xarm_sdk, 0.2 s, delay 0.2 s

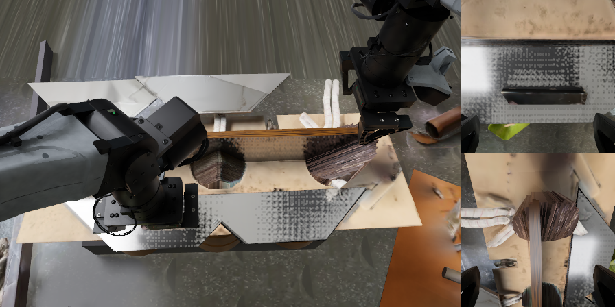R 359 -221 147, -3 -1 -100, -100 -2 3, 98. L 219 105 53, 0 0 -100, 4 -100 0, 98. Camera 61 10 563, 48 -5 -88, -3 -100 4
right.set_servo_cartesian([359.4, -221.0, 147.1, 178.3, -0.2, -88.6])
right.set_gripper_position(846)
left.set_servo_cartesian([218.6, 104.8, 52.8, 180.0, 0.1, 2.1])
left.set_gripper_position(848)

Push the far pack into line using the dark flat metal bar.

right.set_servo_cartesian([360.0, -220.6, 150.2, 179.1, 0.2, -88.5])
right.set_gripper_position(848)
left.set_servo_cartesian([218.6, 104.8, 52.7, 180.0, 0.1, 2.1])
